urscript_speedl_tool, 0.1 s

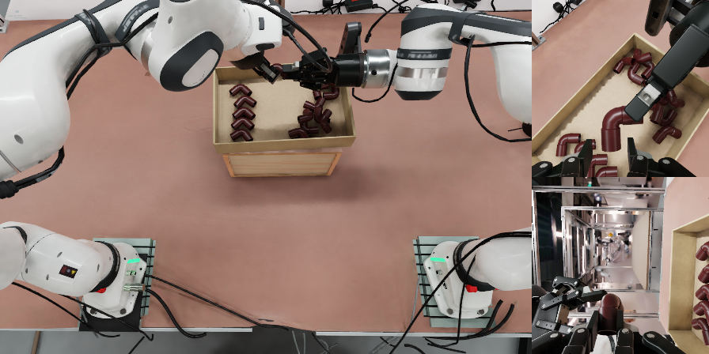R 37 640 477, -100 2 0, 2 100 0, 22. L -17 625 468, 28 92 28, 70 1 -72, 41. Camera 1047, -2 95 32, 100 2 0

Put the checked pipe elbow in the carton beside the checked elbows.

speedl(in_tool([0.000, 0.000, 0.000, 0.00, 0.00, 0.00]), a=5) # right
rq_move(255) # right
speedl(in_tool([-0.003, -0.001, 0.043, 0.00, 0.00, 0.00]), a=5) # left
rq_move(138) # left
